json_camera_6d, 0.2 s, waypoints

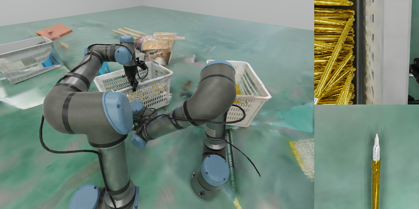R -157 139 993, -15 44 89, -91 28 -29, 58. L -155 -102 902, 4 78 63, 50 53 -69, 10. Camera 840, 0 -73 -68
{"right": {"position": [-0.157, 0.139, 0.993], "rotation": [0.376, 0.855, -0.358, -0.915, 0.280, -0.292], "gripper": 0.058}, "left": {"position": [-0.155, -0.102, 0.902], "rotation": [0.865, -0.338, 0.370, 0.500, 0.528, -0.687], "gripper": 0.010}}

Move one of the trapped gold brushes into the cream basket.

{"right": {"position": [-0.158, 0.136, 0.995], "rotation": [0.376, 0.854, -0.359, -0.915, 0.281, -0.291], "gripper": 0.058}, "left": {"position": [-0.155, -0.102, 0.902], "rotation": [0.865, -0.339, 0.370, 0.501, 0.528, -0.686], "gripper": 0.000}}
